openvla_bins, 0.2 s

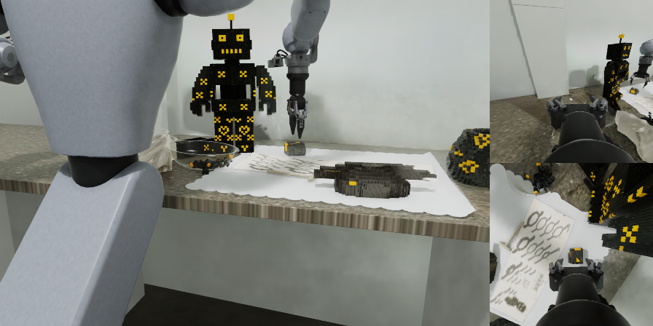R 164 -92 1213, 1 97 23, -16 -23 96, 74. L -464 -239 1176, 50 8 86, 85 14 -51, 90. Camera 270, 0 -97 -24

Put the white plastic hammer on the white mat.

128 127 128 129 128 128 211 128 128 128 128 128 128 255
